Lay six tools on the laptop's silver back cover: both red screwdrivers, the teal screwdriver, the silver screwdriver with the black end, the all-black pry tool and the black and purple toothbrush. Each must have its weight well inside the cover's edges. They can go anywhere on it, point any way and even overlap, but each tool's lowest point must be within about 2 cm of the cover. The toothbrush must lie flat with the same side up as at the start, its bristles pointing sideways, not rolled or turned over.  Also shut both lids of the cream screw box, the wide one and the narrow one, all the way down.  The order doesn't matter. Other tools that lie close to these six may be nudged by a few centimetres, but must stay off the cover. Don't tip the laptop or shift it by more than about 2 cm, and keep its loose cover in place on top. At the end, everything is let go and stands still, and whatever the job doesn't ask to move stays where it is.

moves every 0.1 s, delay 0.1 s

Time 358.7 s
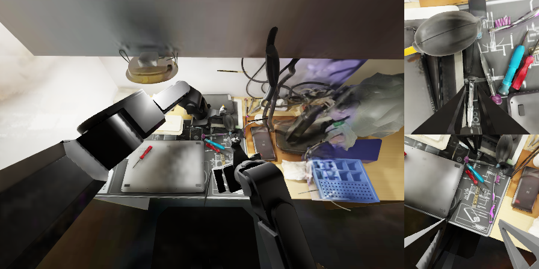C561 R528620284484590540594501534099e569609199 L513647339537593496486501401020e447573293

L499506496
L499505496
L499505496
L499504496
L499504496
L499503497
L499503497
L499503497
L499503497
L500503498
L499502499
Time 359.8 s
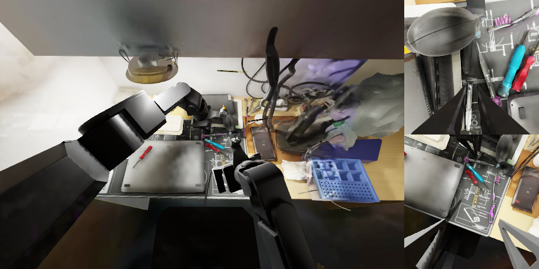C561 R528620284484590540594501534099e569609199 L513648338536593495486500401020e448573293

hold
hold
L500500500500500500480
L500500500500500500480
L500500500500500499493
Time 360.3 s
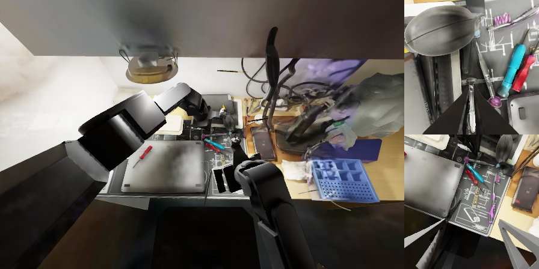C561 R528620284484590540594501534099e569609199 L513648338536593495486500401008e448573293

L500500500500500499494
L499501500500500500494
L498486500
L498470500
L494463498501495497494
